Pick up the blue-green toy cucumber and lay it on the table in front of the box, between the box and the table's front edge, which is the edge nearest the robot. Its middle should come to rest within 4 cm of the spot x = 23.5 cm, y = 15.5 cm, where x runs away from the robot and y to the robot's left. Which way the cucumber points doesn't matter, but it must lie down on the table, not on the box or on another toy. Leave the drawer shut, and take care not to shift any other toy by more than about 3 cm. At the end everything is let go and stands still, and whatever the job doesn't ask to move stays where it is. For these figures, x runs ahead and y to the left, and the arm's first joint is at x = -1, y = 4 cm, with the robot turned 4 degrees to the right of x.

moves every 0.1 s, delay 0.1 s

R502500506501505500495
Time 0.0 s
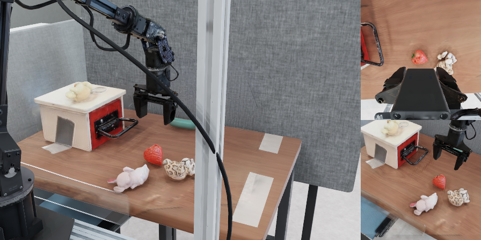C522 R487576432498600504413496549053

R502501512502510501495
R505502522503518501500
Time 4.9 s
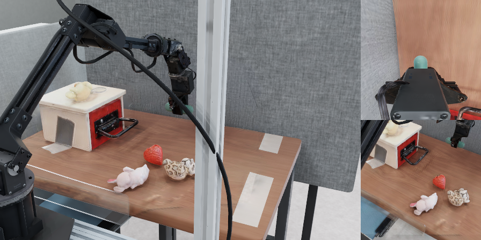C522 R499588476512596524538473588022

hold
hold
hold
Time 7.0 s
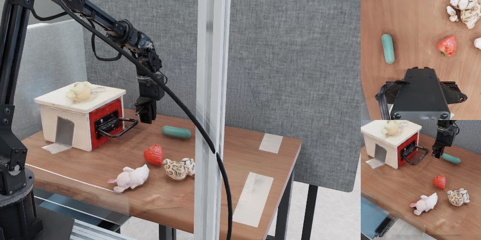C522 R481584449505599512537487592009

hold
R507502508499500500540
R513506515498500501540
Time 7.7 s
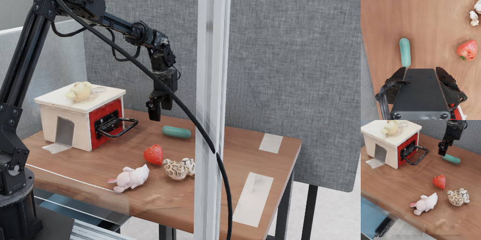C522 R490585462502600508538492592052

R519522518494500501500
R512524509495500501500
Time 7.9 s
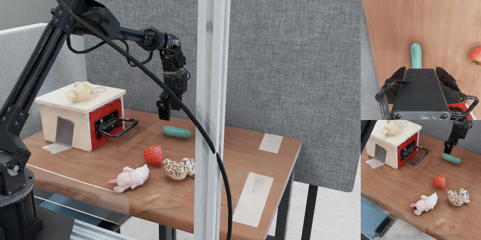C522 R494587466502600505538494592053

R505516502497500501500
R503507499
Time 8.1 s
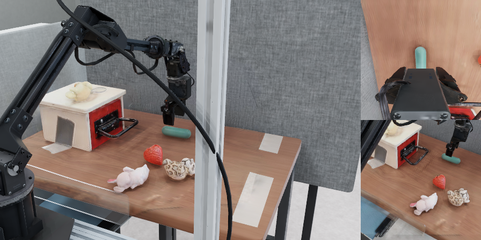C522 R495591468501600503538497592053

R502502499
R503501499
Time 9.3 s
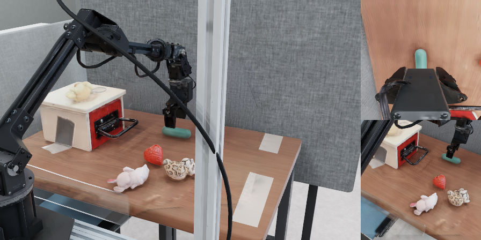C522 R496593467501600502538498592053

R501518501
R502519501
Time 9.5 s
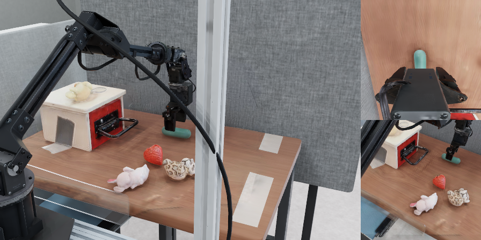C522 R496595467500600501538499592053

R502517500
R501514500
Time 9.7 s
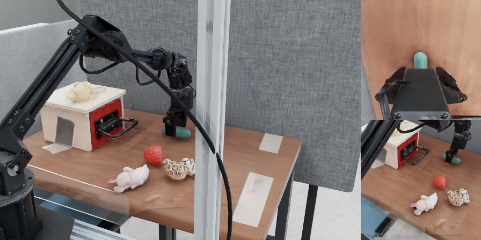C522 R496599467500600501538499592053

R500509501
R500507500
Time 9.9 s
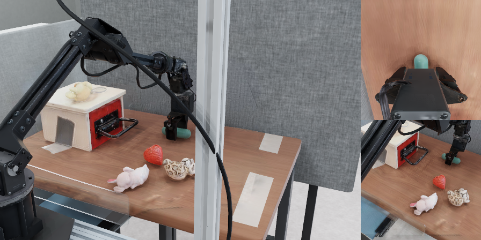C522 R496601467500600501538499592053

R500505500500500500460
R499502501500500500460
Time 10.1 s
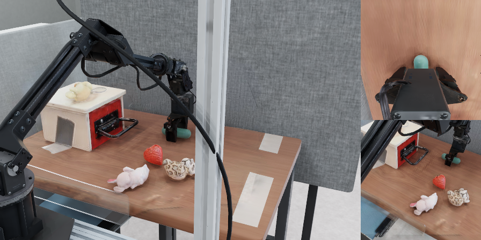C522 R496602467500600501538499592040

R500501501500500500470
R500501501501500500487
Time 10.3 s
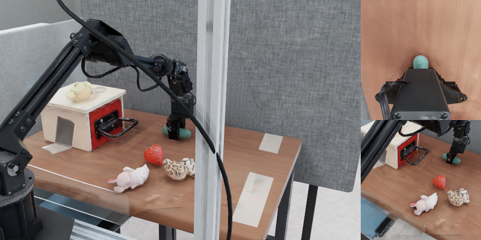C522 R496602467500600501538499592022

R500500501501500499488
R500500500500500500488
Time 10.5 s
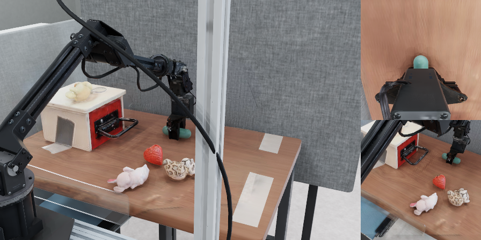C522 R497602467500600501538499592022

R500493501
R500487500
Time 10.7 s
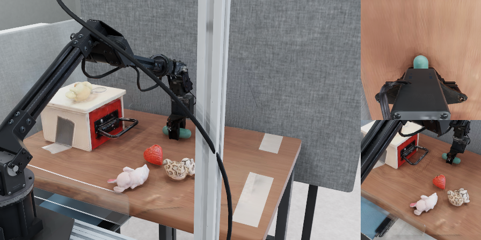C522 R497602467500600501538499592022

R500478500
R500472500
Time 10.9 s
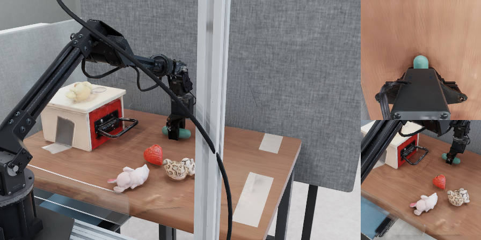C522 R496601467499600499538501592022

R501469502
R501473502
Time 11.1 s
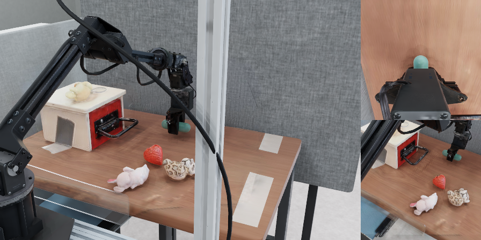C522 R496596467499600499538501592022

R500485501
R500492501
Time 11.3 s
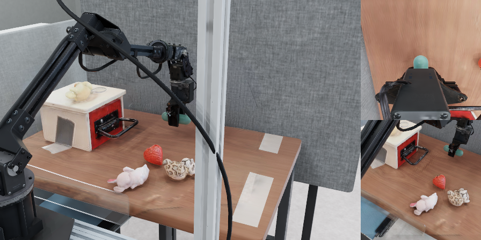C522 R496592467500600500538500592022

R500496500
R500496501
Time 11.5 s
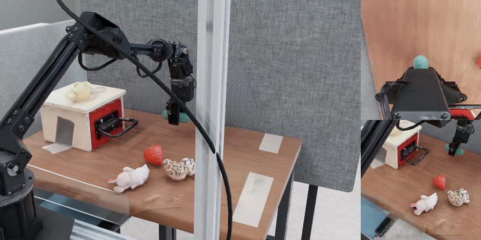C522 R496592467499600500538500592022

R500496501
R500496500
R500497500
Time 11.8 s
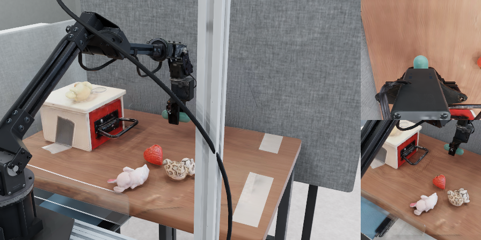C522 R496591467500600500538500592022

hold
hold
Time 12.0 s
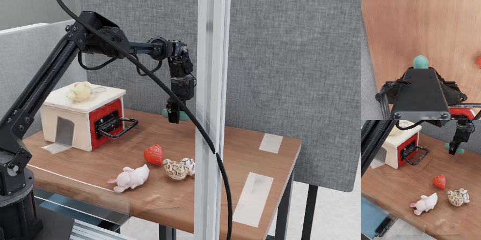C522 R496591467500600500538500592022

hold
R495497497
R490495494
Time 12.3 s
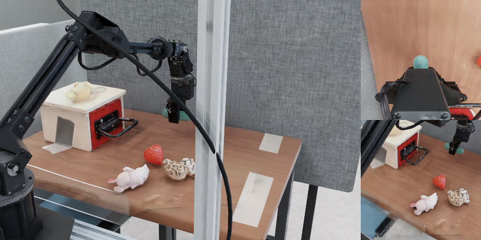C522 R496590467500600500538500592022

R484492486
R481493481
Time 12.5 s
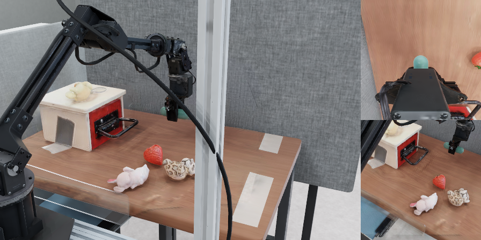C522 R494589464500600500538500592022

R476492474
R472491469
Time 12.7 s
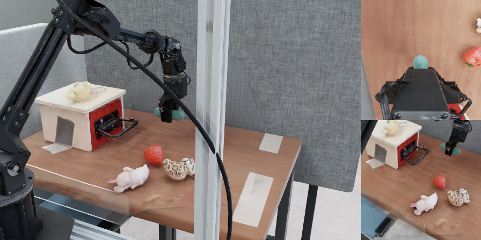C522 R491588460500600500538500593022

R469492462
R466493459
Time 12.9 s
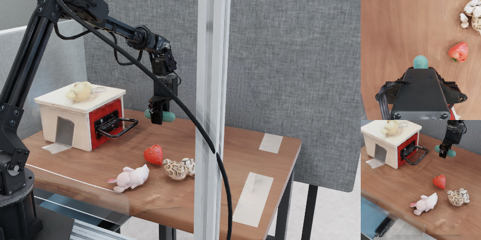C522 R486586453500600500538500593022

R463494457
R461497458
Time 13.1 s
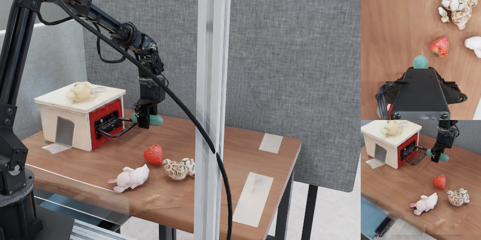C522 R479585445500600500538500593022

R457500462
R454503465
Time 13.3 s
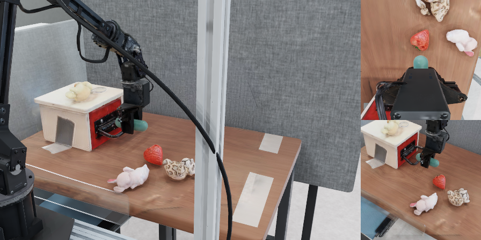C522 R471585437500600500538500592022

R452507475
R450510481
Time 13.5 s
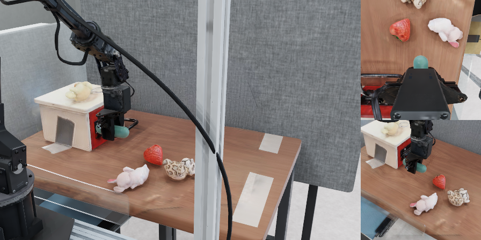C522 R460586429500600500539500592022

R453515491
R457518497
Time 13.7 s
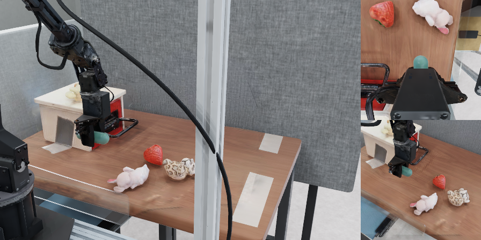C522 R453588428500600501540499592022

R464520503
R469522505
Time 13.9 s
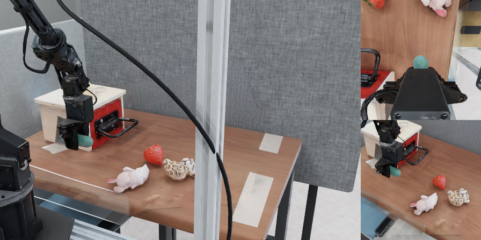C522 R446590429501600503539497592022

R478523505
R484522506
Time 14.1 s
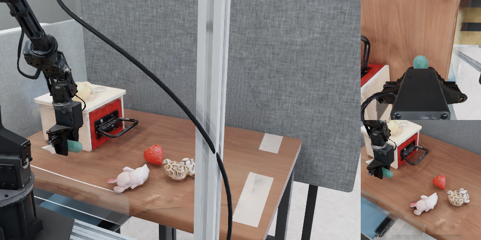C522 R439595430500600502538498592022

R490520504
R493517503
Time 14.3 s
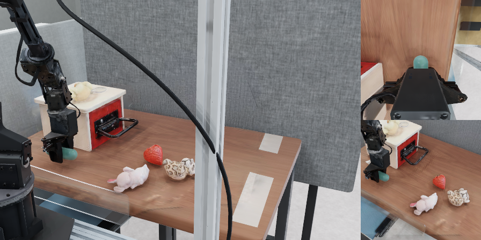C522 R438598430500600501538499593022

R496512503
R498509502
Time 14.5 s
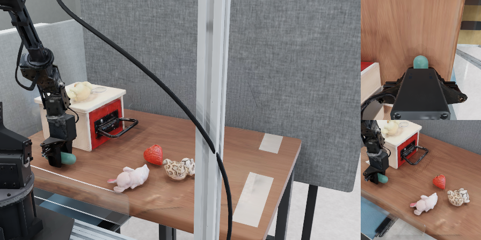C522 R437601430500600500537500593022

R499506502
R499503501
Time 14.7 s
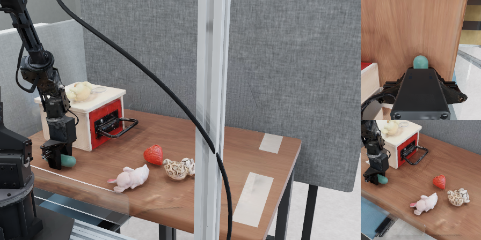C522 R437602431500600500537500593022

R499502501
R499502501
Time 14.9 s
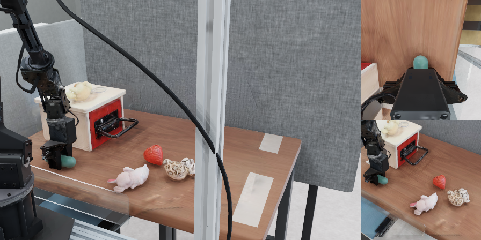C522 R437602431500600500537500593022

R499502501
R499502501
hold
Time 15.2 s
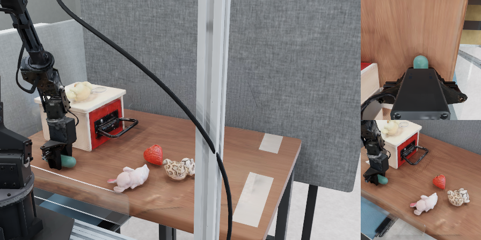C522 R437602431500600500538499593022

hold
hold
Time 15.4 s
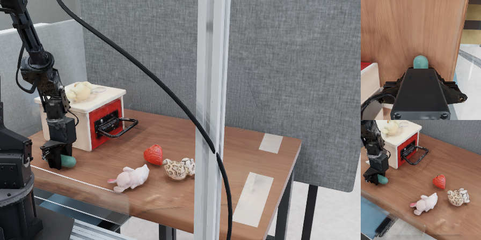C522 R436602431500600501538499593022

hold
R500501499500500500521
R500501499500500500521
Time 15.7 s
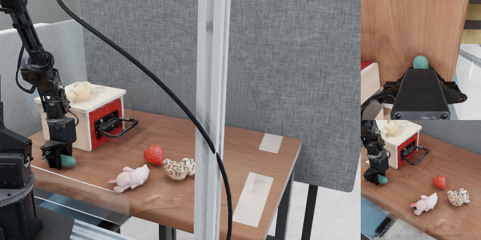C522 R436602431500600501538499593025

R500501499500500500515
R500501498
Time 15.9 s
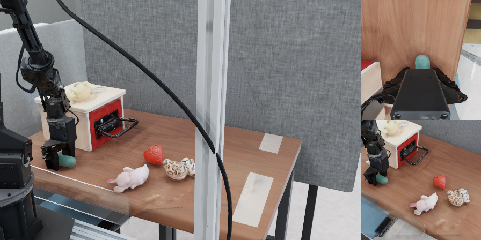C522 R436602432500600502538498593040

hold
hold
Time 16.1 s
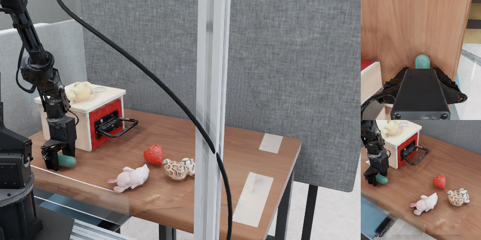C522 R436602432500600502538498593041

hold
R500493500500500500512
R500486500500500500512
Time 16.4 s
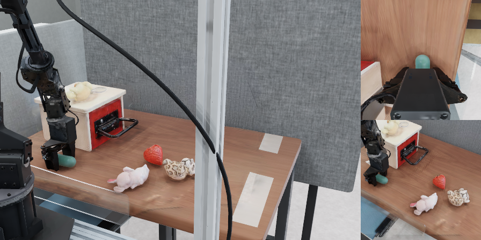C522 R436602432500600502538498593044

R499473498500500500507
R498463498
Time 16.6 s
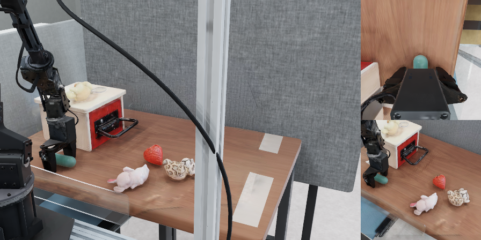C522 R436600431500600499538500593052

R497462498
R497467496
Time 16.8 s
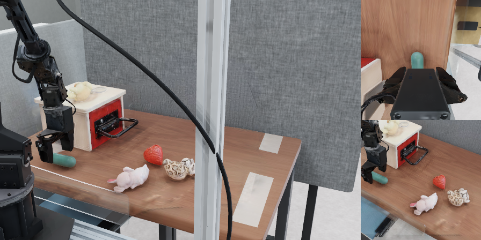C522 R436594429500600499538501592053

R499479498
R500489500
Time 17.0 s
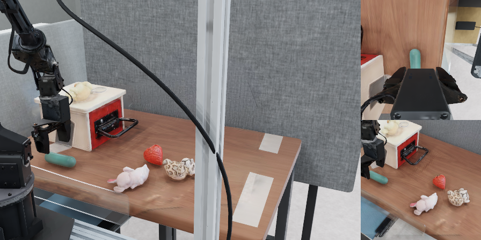C522 R435589429500600499538501592053

R500496500
R501496500
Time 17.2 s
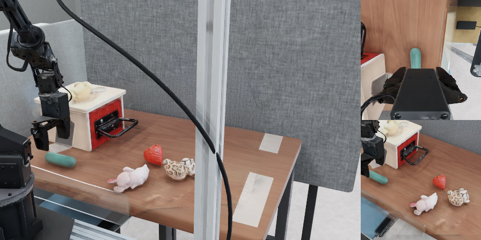C522 R435588429500600500538500593053

R501496500
R501496500
R500497500
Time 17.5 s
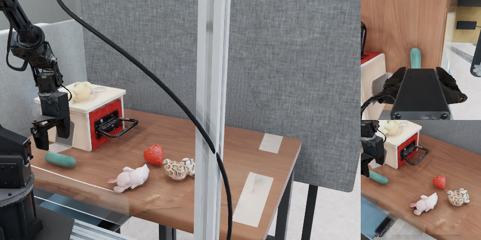C522 R435588429500600500538500593053

hold
hold
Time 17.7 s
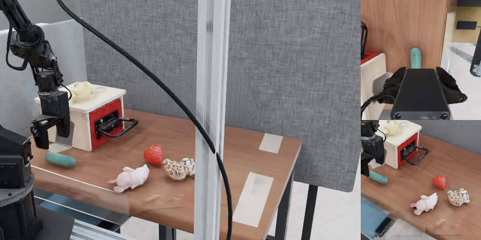C522 R435587429500600500538499593053

hold
hold
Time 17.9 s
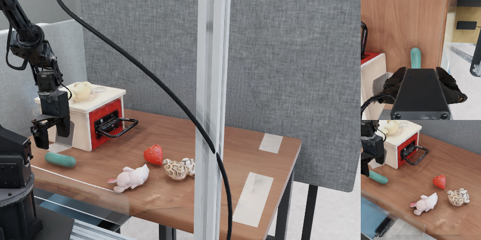C522 R435587429500600500538499593053

hold
hold
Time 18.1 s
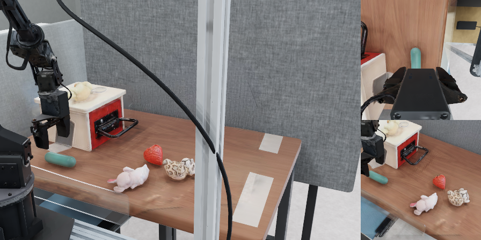C522 R435587429500600500538499593053

hold
hold
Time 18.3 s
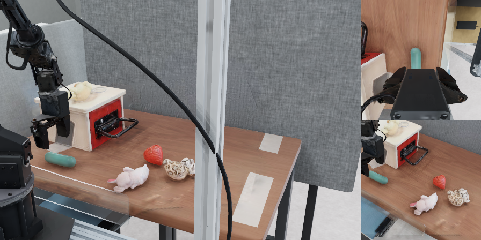C522 R435587429500600501538499593053

hold
hold
